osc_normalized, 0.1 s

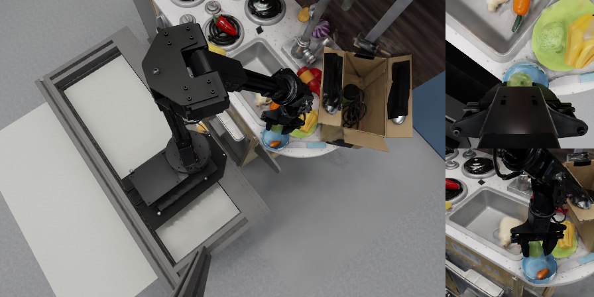R 223 -74 132, -8 -1 -100, 62 -79 -4, 32. Camera -6 -141 691, 14 19 -97, 80 -60 0

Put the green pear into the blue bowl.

[-0.008, -0.010, -0.035, 0.031, -0.016, -0.007, -0.10]
